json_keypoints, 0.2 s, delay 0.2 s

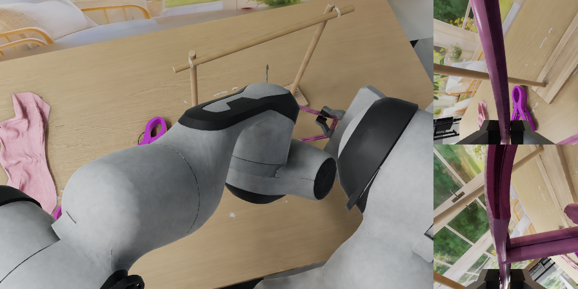R 374 -382 215, 83 56 -7, -40 49 -77, 9. L 393 -160 215, 69 42 -58, -37 -48 -79, 8. Camera -4 -43 1070, 40 -11 -91, -27 -96 0
{"right": {"points": [274.8, -448.8, 223.7, 379.6, -388.8, 226.4, 368.2, -374.6, 204.3]}, "left": {"points": [309.6, -210.4, 285.1, 387.6, -166.4, 204.2, 398.2, -152.9, 226.5]}}

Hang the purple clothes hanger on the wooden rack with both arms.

{"right": {"points": [301.3, -464.8, 234.1, 402.3, -406.6, 264.6, 399.8, -396.7, 247.4]}, "left": {"points": [320.6, -226.5, 299.7, 419.9, -183.5, 246.9, 422.7, -173.7, 264.0]}}
